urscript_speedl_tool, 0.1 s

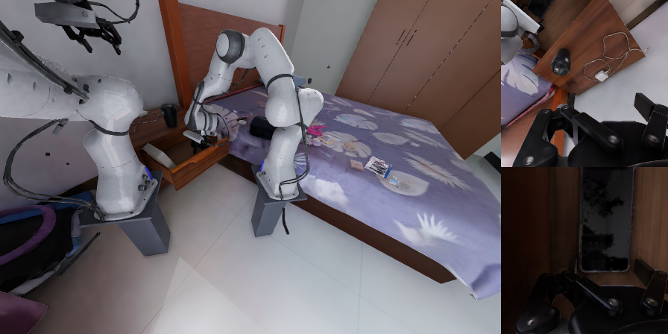R -264 698 865, -14 97 -22, -85 0 53, 89. L -547 141 753, -9 87 48, -97 2 -23, 88. Camera 538, 8 65 75, 99 -12 0

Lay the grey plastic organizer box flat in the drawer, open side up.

speedl(in_tool([0.093, 0.045, -0.056, -0.05, 0.16, 0.03]), a=5) # right
rq_move(0) # right
speedl(in_tool([0.000, 0.000, 0.000, 0.00, 0.00, 0.00]), a=5) # left
rq_move(1) # left
